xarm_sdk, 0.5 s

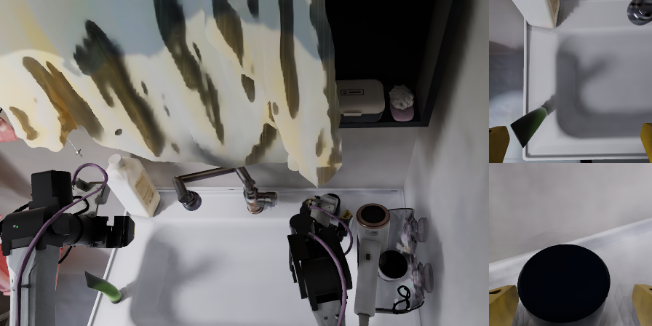R 503 -202 17, 89 -39 -25, -40 -91 1, 79. L 275 277 294, 45 1 -89, 2 -100 0, 94. Camera -100 -189 1035, 59 19 -79, 11 -98 -16
right.set_servo_cartesian([502.9, -202.1, 16.6, 177.9, -75.7, -21.8])
right.set_gripper_position(714)
left.set_servo_cartesian([275.0, 276.9, 294.0, -179.8, -26.7, 1.1])
left.set_gripper_position(845)

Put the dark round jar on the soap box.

right.set_servo_cartesian([516.2, -202.1, 13.0, 178.0, -75.3, -20.5])
right.set_gripper_position(557)
left.set_servo_cartesian([274.9, 276.9, 294.0, -179.8, -26.6, 1.0])
left.set_gripper_position(850)
